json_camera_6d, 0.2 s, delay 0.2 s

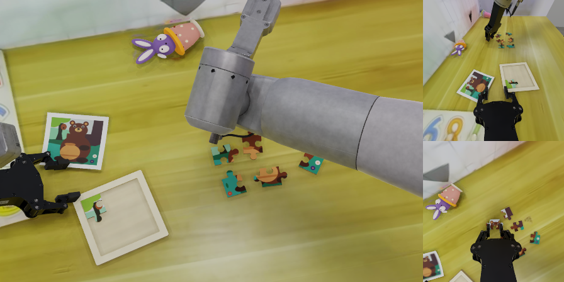R 40 -53 961, 12 0 99, 95 29 -12, 27. L -213 58 923, 76 -6 65, 38 85 -37, 46. Camera 886, 0 -41 -91
{"right": {"position": [0.040, -0.053, 0.961], "rotation": [0.290, -0.957, -0.034, 0.949, 0.292, -0.119], "gripper": 0.027}, "left": {"position": [-0.213, 0.058, 0.923], "rotation": [0.526, -0.524, -0.669, 0.380, 0.849, -0.367], "gripper": 0.046}}

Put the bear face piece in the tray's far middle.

{"right": {"position": [-0.013, -0.015, 0.936], "rotation": [0.076, -0.997, -0.018, 0.997, 0.077, -0.026], "gripper": 0.022}, "left": {"position": [-0.213, 0.058, 0.922], "rotation": [0.527, -0.523, -0.670, 0.378, 0.850, -0.366], "gripper": 0.045}}
